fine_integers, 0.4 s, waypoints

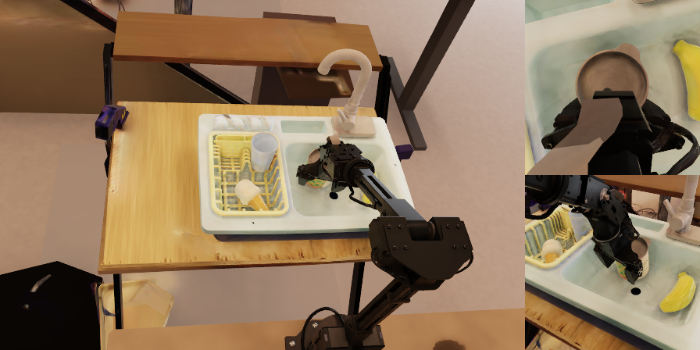R 306 8 31, 34 -4 -94, -17 -98 -2, 52. Camera -219 237 752, 59 -13 -80, -3 -99 14
30562,797,3150,30700,-2703,5370,5200

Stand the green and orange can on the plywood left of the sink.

30351,653,1841,29268,-2595,9801,5200
